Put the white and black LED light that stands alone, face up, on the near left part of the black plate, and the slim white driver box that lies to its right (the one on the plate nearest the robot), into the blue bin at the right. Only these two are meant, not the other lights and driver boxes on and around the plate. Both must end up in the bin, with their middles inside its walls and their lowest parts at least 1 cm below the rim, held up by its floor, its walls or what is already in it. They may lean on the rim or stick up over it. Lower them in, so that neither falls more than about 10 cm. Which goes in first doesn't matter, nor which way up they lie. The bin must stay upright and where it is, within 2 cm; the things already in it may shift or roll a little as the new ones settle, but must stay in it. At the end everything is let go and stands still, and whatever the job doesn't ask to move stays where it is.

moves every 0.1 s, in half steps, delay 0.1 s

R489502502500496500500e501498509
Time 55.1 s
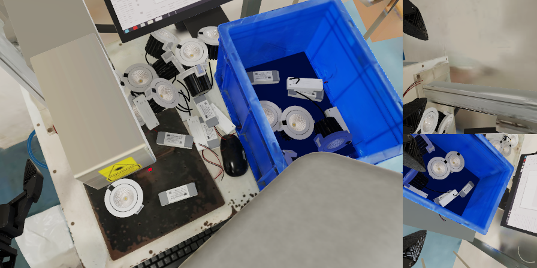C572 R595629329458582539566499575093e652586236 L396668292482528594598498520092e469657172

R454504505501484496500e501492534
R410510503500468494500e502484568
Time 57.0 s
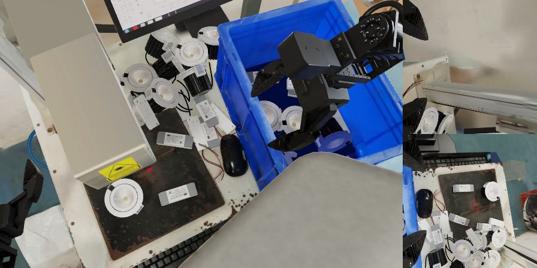C572 R522644300447584489476498597093e632581294 L396668292482528594598498520092e469657172

R433586492497496497500e431530567
R420612479495496496500e412546571
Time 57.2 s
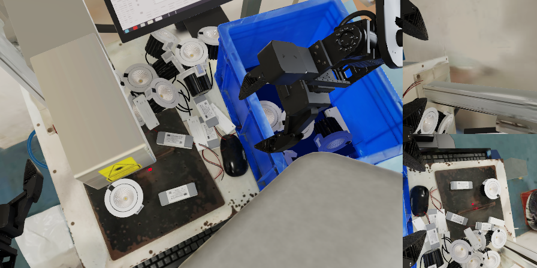C572 R514651301448584489475497597093e626584300 L396668292482528594598498520092e469657172

R415632458494496494500e394564569
R414642437496496492500e385580558
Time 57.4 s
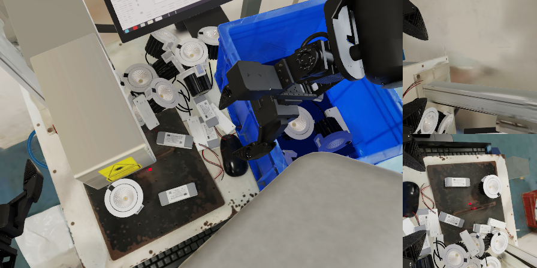C572 R505664298449585488474498597093e615590307 L396668292482528594598498520092e469657172

R418640417496494494500e383588540
R427628403495494496500e394588521
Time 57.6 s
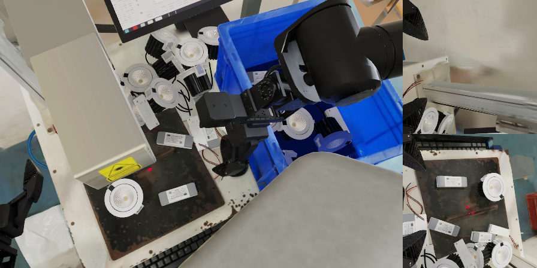C572 R496678291451586487473499596093e604598311 L396668292482528594598498520092e469657172

R443608407498496495500e407580506
R460580419499496497500e427564496
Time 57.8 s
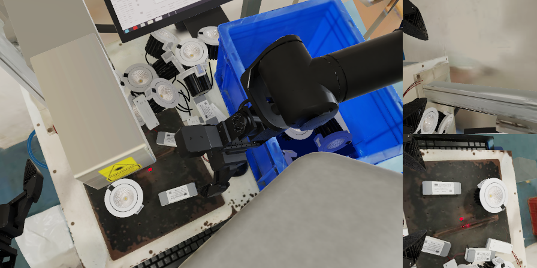C572 R489689282452586486472499596093e594606312 L396668292482528594598498520092e469657172

R476548445e458540494
R493522477e484518497
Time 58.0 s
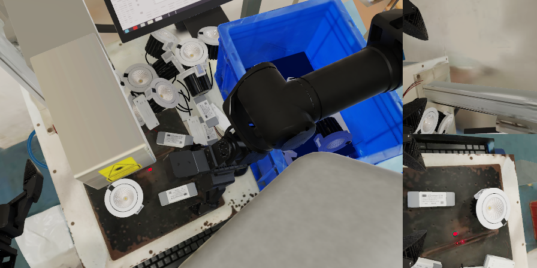C572 R486695276452587486470500596093e589611312 L396668292482528594598498520092e469657172

R499506496
hold
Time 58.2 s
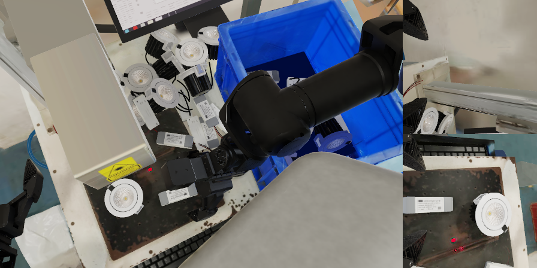C572 R486695275452587485470500595093e588612312 L396668292482528594598498520092e469657172

hold
hold
R497506501500500500460
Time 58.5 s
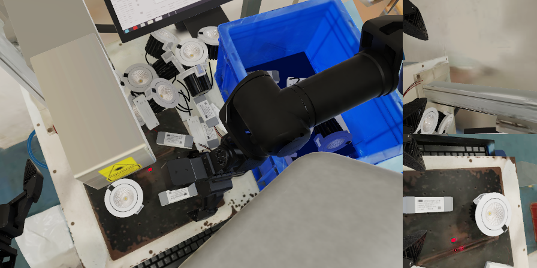C572 R486695275452586485470500596093e588612312 L396668292482528594598498520092e469657172

R497512501500498500460
R496514499498498499466
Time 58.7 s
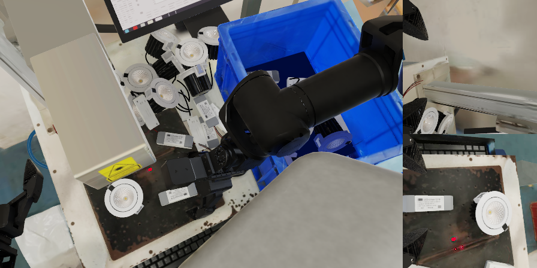C572 R486696276452586485470499595069e588612312 L396668292482528594598498520092e469657172

R498512499498500499483
R498510499500500500495
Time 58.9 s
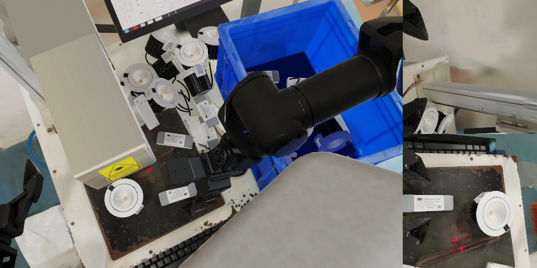C572 R485697276452586485470500595054e588612312 L396668292482528594598498520092e469657172

R498510499
R497508497
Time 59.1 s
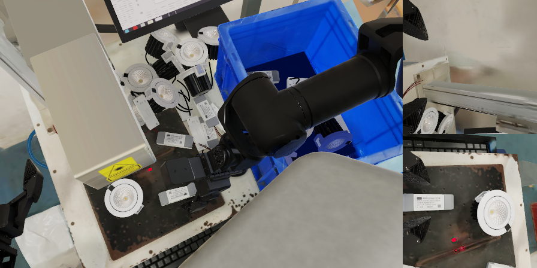C572 R485698276452586485470500595053e587613311 L396668292482528594598498520092e469657172

R499508497
R498508499
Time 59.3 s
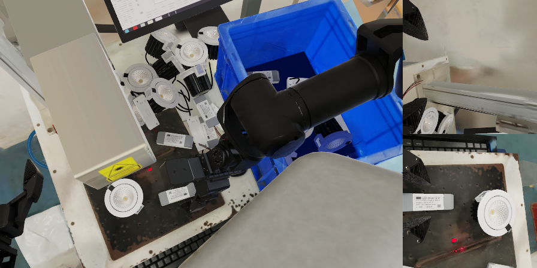C572 R485699276452586485470500595053e587613311 L396668292482528594598498520092e469657172

R498508499
R496508499
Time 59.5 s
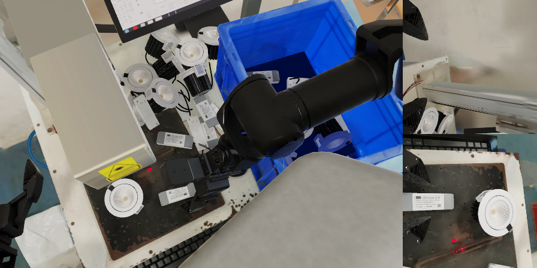C572 R485700276452587485470500595053e587613311 L396668292482528594598498520092e469657172

R497508497
R499508497
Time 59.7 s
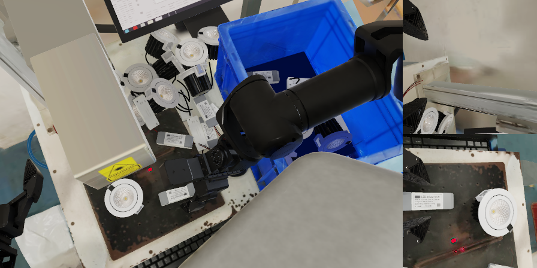C572 R484701276452587485470500595053e587614311 L396668292482528594598498520092e469657172

R499508497
R498508499
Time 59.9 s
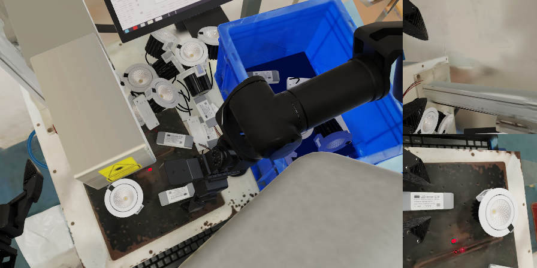C572 R484701276452587485470500595053e586614311 L396668292482528594598498520092e469657172

R498508499
R499506497
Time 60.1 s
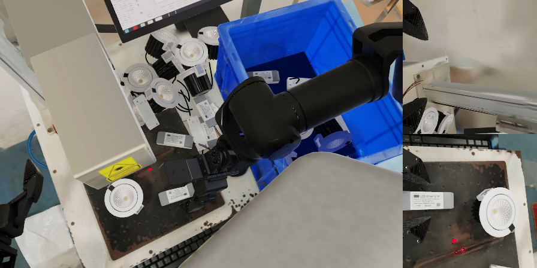C572 R484702276452586485470500595053e586614311 L396668292482528594598498520092e469657172

R499504497500498500461
R499502497500498500461
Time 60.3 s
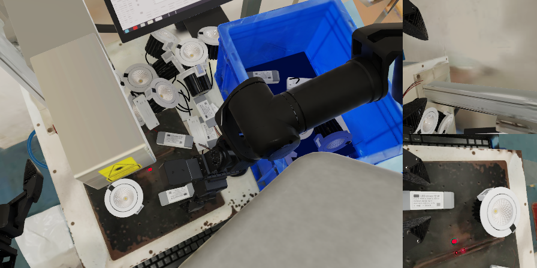C572 R484702276452586485469500595044e586614311 L396668292482528594598498520092e469657172

R501500498500500500471
R498498499500500500487
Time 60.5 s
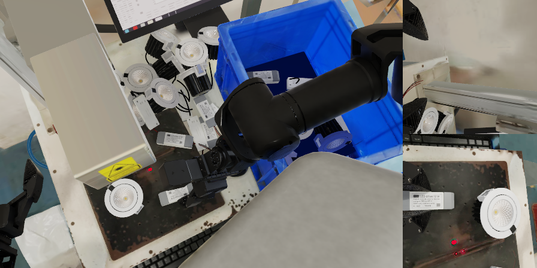C572 R484703276452587485469500595028e586615311 L396668292482528594598498520092e469657172

R498498499500500500487
R499498497500500500487
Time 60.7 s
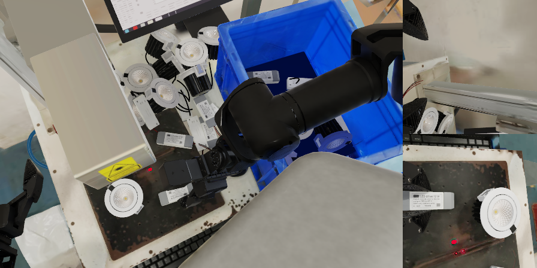C572 R484703276452587485469500595028e586615311 L396668292482528594598498520092e469657172

R500498500
hold
hold
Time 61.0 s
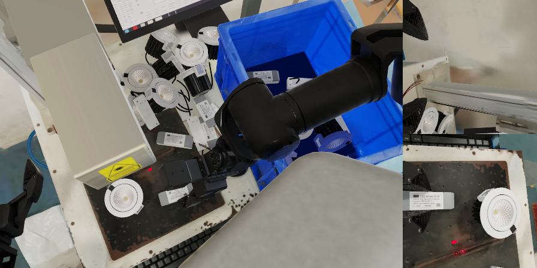C572 R484703276452587485469500595028e587614311 L396668292482528594598498520092e469657172

hold
R516474510
R531448519500498500490
R537418534501496503490
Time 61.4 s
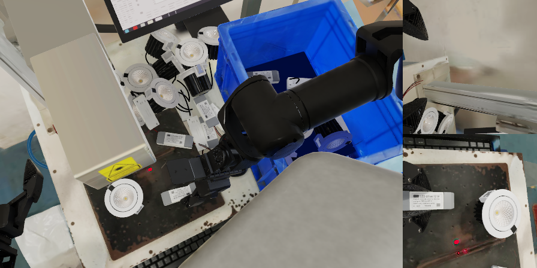C572 R488698277453587484469500595028e590611312 L396668292482528594598498520092e469657172

R541402540501494504490
R541394548502496505490
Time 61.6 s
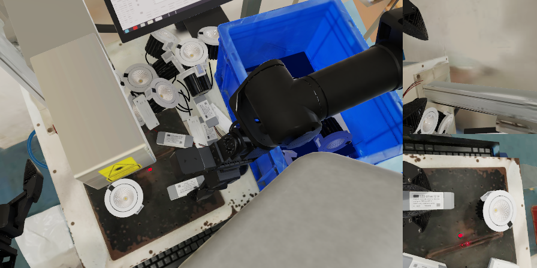C572 R493689281453586482466501594028e597604312 L396668292482528594598498520092e469657172

R541394548504496506490
R537392546504494506490
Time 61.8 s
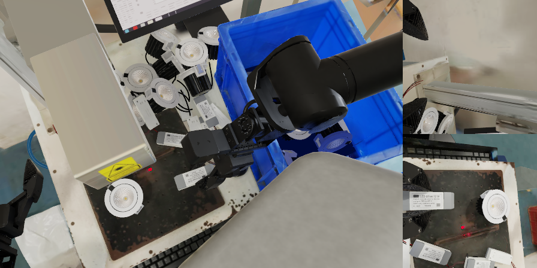C572 R497678285452586482465500594028e604597311 L396668292482528594598498520092e469657172

R538394549506496506490
R539394552506496508490
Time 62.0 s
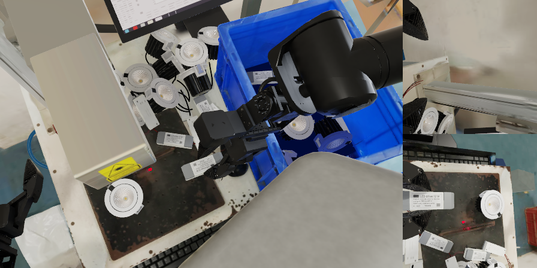C572 R502667289451585482463499593028e611591309 L396668292482528594598498520092e469657172

R546398550506496508490
R552402552506498506490
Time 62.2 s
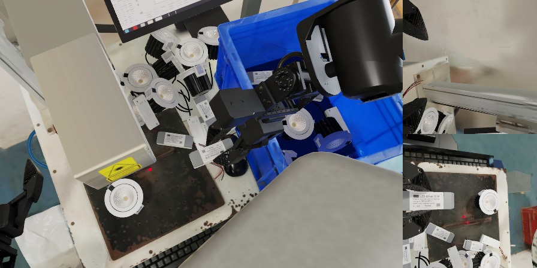C572 R507657294449584481461497592028e619586305 L396668292482528594598498520092e469657172

R558406552506498506490
R563410551506498506490
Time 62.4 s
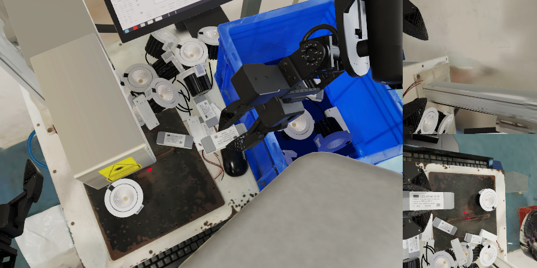C572 R512650297448584481460496592028e624583301 L396668292482528594598498520092e469657172

R570416549507500504490
R574422549507500504490
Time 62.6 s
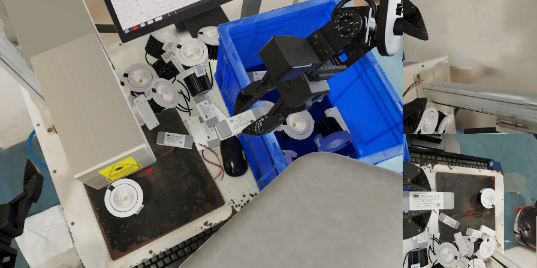C572 R521639303447583482459494591028e633581292 L396668292482528594598498520092e469657172

R579424548507500504490
R571438545507502504490
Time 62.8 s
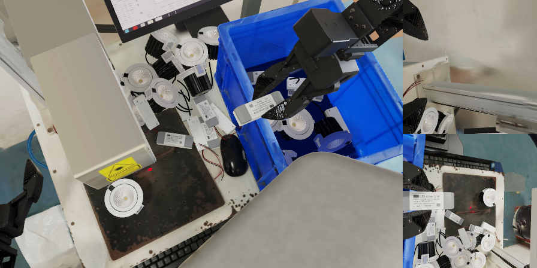C572 R529632307446583483458492591028e639581285 L396668292482528594598498520092e469657172

R559450539505502504490
R531474521
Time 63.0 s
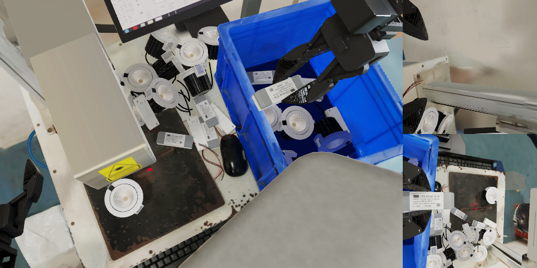C572 R536627310446582484458490590028e642581280 L396668292482528594598498520092e469657172

R509490511
hold
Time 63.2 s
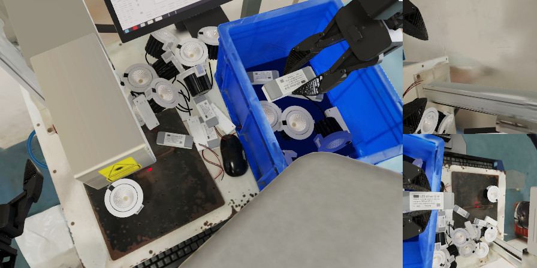C572 R537626312445582485459489591028e643581279 L396668292482528594598498520092e469657172

hold
R500504506e501502496
R501522522503502503490e504504495
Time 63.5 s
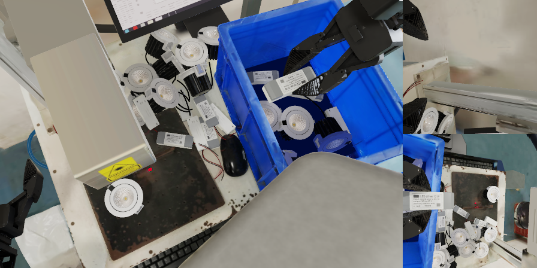C572 R537626312445582485459489591028e643581278 L396668292482528594598498520092e469657172

R506550538502504505490e505508491
R516580546499506504490e506512489
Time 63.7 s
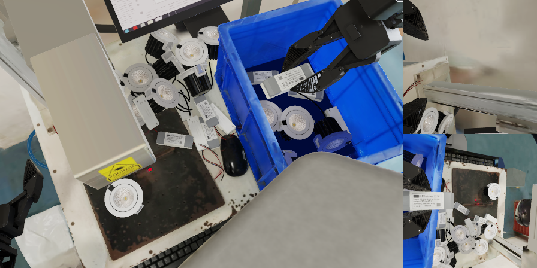C572 R537630316443581488460485590028e644582278 L396668292482528594598498520092e469657172

R529608546497506501490e506514489
R543630536e507516486
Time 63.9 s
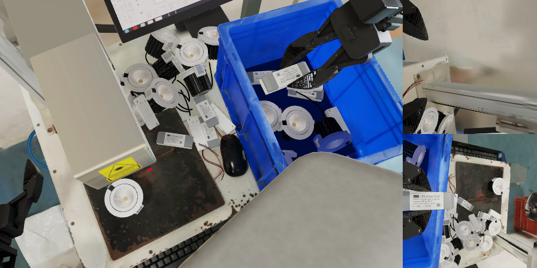C572 R538637320442580489461484591028e644583277 L396668292482528594598498520092e469657172

R557644518497504497490e509516480
R567648495497502497490e510512478
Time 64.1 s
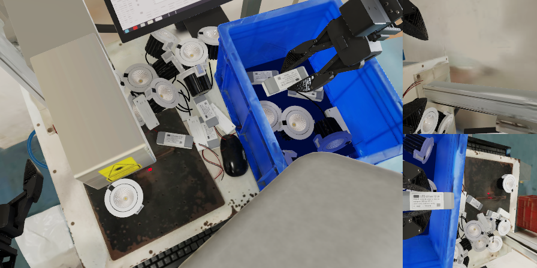C572 R544653325442581490462484591028e645585275 L396668292482528594598498520092e469657172

R572642474495500496490e510510478
R571626461492498493490e508508482
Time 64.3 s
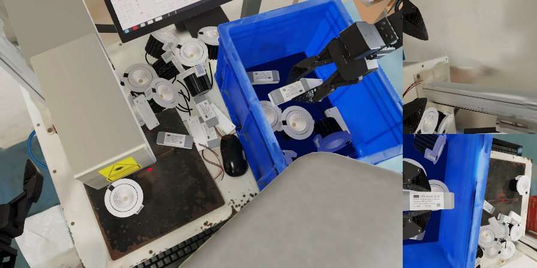C572 R551667323442581490461484591028e646586272 L396668292482528594598498520092e469657172

R557594458494498494490e505506487
R534556469e503504491
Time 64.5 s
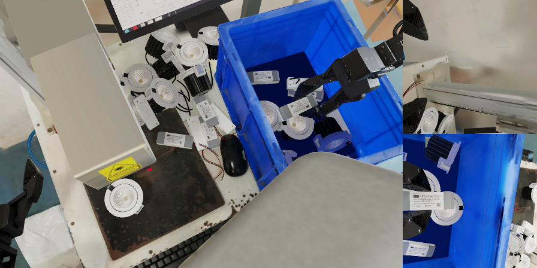C572 R556675320444582488460486591028e647586271 L396668292482528594598498520092e469657172

R516524484e501502496
R504506495
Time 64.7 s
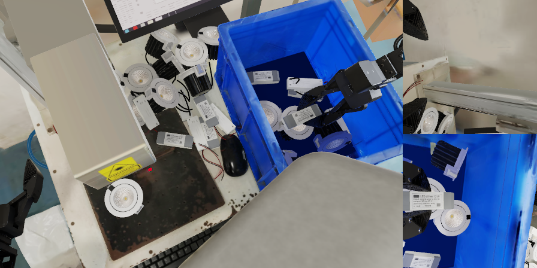C572 R558680317445582487460488591028e647586270 L396668292482528594598498520092e469657172

hold
hold
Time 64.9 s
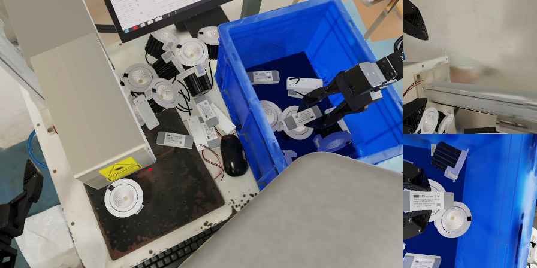C572 R559680317445582487460488591028e647586270 L396668292482528594598498520092e469657172

hold
R499504502
R499508502
R500510500
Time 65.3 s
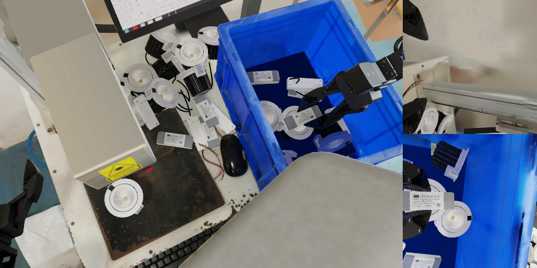C572 R559681317445582487460487591028e647586270 L396668292482528594598498520092e469657172

R501510498
R499510497
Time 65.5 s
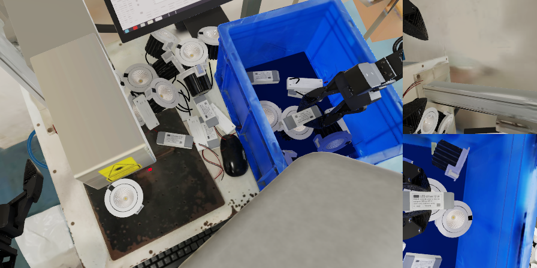C572 R559682318445582487460487591028e647586271 L396668292482528594598498520092e469657172

R498510499
R501510498
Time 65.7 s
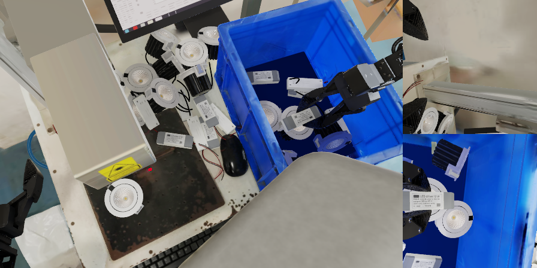C572 R559682318445582487460487591028e647587271 L396668292482528594598498520092e469657172

R501510498
R501510498
